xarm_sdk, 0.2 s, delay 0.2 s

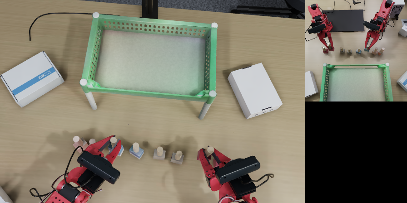R 170 -116 105, 81 32 -49, 41 -91 7, 14. L 178 86 107, 80 -43 -43, 50 86 6, 12. Camera 4 7 831, 36 1 -93, 6 -100 2
right.set_servo_cartesian([169.9, -116.3, 104.7, 172.2, -60.4, 30.8])
right.set_gripper_position(101)
left.set_servo_cartesian([177.7, 86.2, 107.0, 171.6, 64.4, 142.3])
left.set_gripper_position(90)

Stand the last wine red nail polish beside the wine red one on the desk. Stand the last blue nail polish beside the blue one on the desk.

right.set_servo_cartesian([169.1, -116.6, 57.3, 173.6, -55.3, 29.7])
right.set_gripper_position(0)
left.set_servo_cartesian([179.1, 84.6, 69.5, 170.1, 67.9, 140.7])
left.set_gripper_position(0)
